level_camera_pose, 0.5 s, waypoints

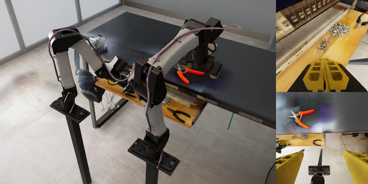R 258 579 847, 24 90 36, 82 0 -57, 94. L -1 837 1046, 76 64 11, 15 -1 -99, 0. Camera 872, 0 63 78, 100 0 0
R564645462524590536582500443094 L500709511576564511515499401000

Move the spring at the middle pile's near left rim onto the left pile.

L480706527560562550564500423000
